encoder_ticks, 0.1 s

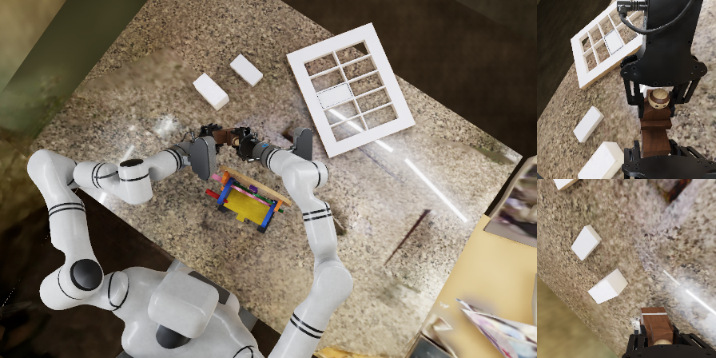R joints 92 88 -137 -40 -57 -61 266, 447 126 158, 10 66 -75, -75 -44 -49, 35. L joints -44 -73 104 120 127 88 183, 433 178 135, 59 -14 -79, -75 -44 -49, 47. Camera 292 -54 1163, 10 5 -99, 48 -88 1
3097,3050,485,1588,1400,1359,5070,35,1545,1223,3234,3410,3488,3054,4132,47

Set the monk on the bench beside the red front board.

3097,3066,491,1631,1407,1345,5035,0,1544,1236,3214,3428,3463,3070,4123,47
